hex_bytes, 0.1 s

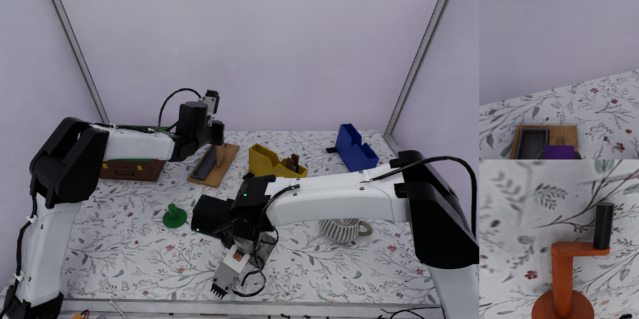R 10 570 343, 3 93 36, -83 -18 52, 48. L -81 484 729, 31 33 89, 94 -1 -33, 17. Camera 654, -1 65 76, 100 2 0

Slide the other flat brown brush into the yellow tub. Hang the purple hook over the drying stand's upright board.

7FC8238B87AB7F58177B57EE7F87FF8087FE8018D9
